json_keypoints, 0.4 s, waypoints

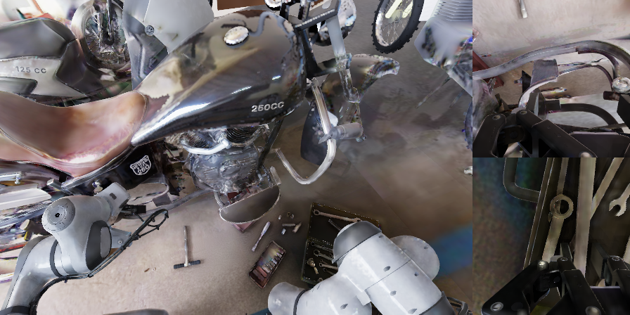R 134 -599 35, 0 0 -100, 99 -15 0, 31. L 353 313 404, 48 0 -88, -1 100 0, 89. Camera -48 -56 1146, 64 -2 -76, -5 -100 -1
{"right": {"points": [133.2, -599.5, 154.7, 108.5, -595.5, 34.6, 158.7, -603.2, 34.8]}, "left": {"points": [294.9, 312.8, 508.6, 352.4, 367.6, 403.5, 353.4, 258.8, 403.6]}}

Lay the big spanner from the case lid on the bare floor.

{"right": {"points": [133.6, -599.6, 155.7, 110.3, -595.9, 35.7, 156.9, -602.8, 35.7]}}
